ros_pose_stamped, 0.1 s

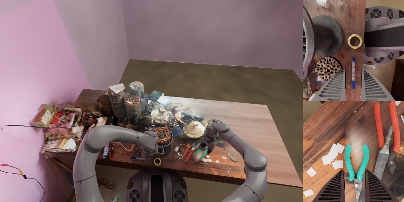R 543 -389 17, 5 -7 -100, 75 66 -1, 55. L 454 65 110, 18 9 -98, -98 14 -17, 40. Camera -44 8 1221, 68 2 -73, 0 -100 -2
right_pose: {position: {x: 0.5431, y: -0.3885, z: 0.0169}, orientation: {x: 0.414, y: 0.909, z: -0.020, w: 0.036}}
right_gripper: {position: 0.0548}
left_pose: {position: {x: 0.4541, y: 0.0645, z: 0.1097}, orientation: {x: -0.655, y: 0.749, z: -0.029, w: 0.098}}
left_gripper: {position: 0.0400}

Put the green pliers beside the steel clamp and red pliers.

right_pose: {position: {x: 0.5483, y: -0.3872, z: 0.0193}, orientation: {x: 0.413, y: 0.910, z: -0.018, w: 0.040}}
right_gripper: {position: 0.0555}
left_pose: {position: {x: 0.4541, y: 0.0644, z: 0.1097}, orientation: {x: -0.655, y: 0.749, z: -0.028, w: 0.098}}
left_gripper: {position: 0.0401}
